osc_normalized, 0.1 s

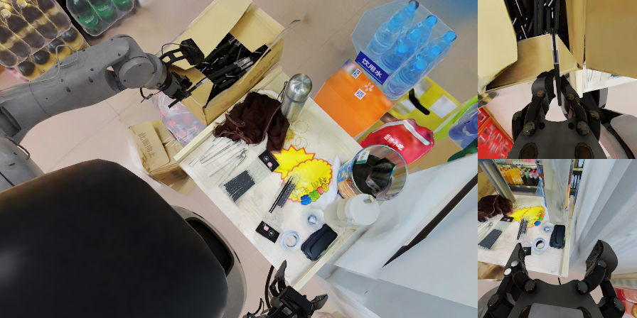R 255 -242 132, 96 13 -26, 13 -99 -2, 121. L 367 334 136, 32 -20 -93, -15 -98 15, 8. Camera 217 -46 1083, 13 15 -98, 72 -70 -1

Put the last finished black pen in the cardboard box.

[0.000, 0.000, 0.000, 0.000, 0.000, 0.000, -1.00, 0.062, -0.007, -0.009, -0.013, 0.011, -0.016, 1.00]
